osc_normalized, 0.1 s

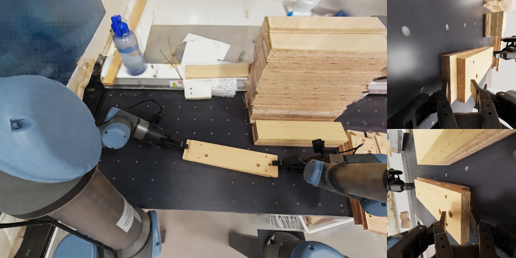R 313 -315 37, 14 84 -53, -8 -53 -85, 42. L 376 72 39, -14 -84 -52, -9 -52 85, 40. Camera 78 4 742, 48 4 -87, 5 -100 -1

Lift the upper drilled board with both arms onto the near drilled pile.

[0.000, 0.004, -0.001, 0.000, 0.000, 0.000, 0.04, -0.002, -0.003, -0.005, 0.000, 0.000, 0.000, 0.09]
